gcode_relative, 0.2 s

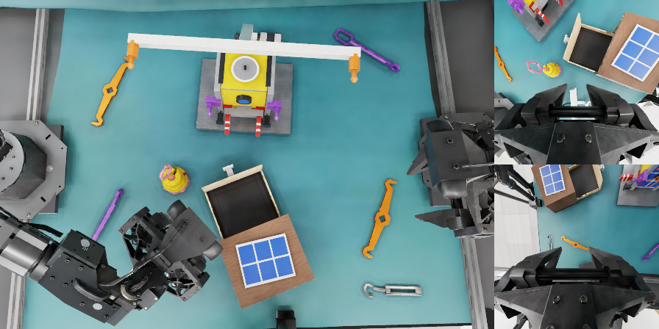R -86 -265 214, -13 41 -90, 99 1 -14, 63. L -140 107 114, 40 -24 -89, -74 -66 -15, 45. Camera -150 0 778, 20 -1 -98, -2 -100 0

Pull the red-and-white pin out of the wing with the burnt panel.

T2 G91 G1 X-15.2 Y-18.3 Z10.3 A2.7 B3.4 C-6.2 S45.5
